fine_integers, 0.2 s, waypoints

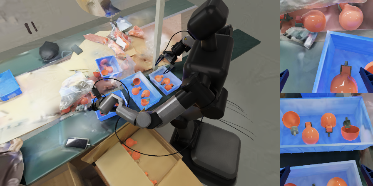R 286 -182 185, 44 63 -64, 82 -57 0, 102. L 599 293 129, 64 -20 -74, -43 -90 -13, 102. Camera 49 744 1148, 24 -54 -81, -91 -41 0
28569,-18184,18537,-22455,-11760,-10543,10220,59932,29253,12936,28062,-7073,11135,10220

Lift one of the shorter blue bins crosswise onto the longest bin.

29825,-11577,19337,-21116,-13997,-10390,10220,59934,29268,12939,28062,-7067,11131,10220
